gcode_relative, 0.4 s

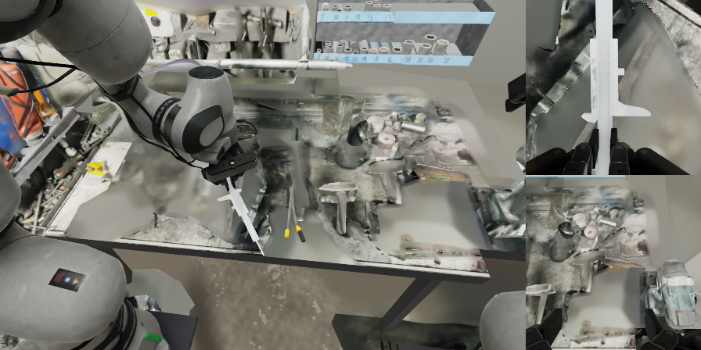R 355 -376 391, 48 1 -88, 0 -100 -1, 89. L 417 194 55, 0 0 -100, -52 85 0, 16. Camera -103 2 704, 65 12 -75, 13 -99 -4

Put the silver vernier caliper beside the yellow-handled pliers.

T2 G91 G1 X17.1 Y-56.4 Z-0.2 A0.0 B0.0 C-16.7 S0.1
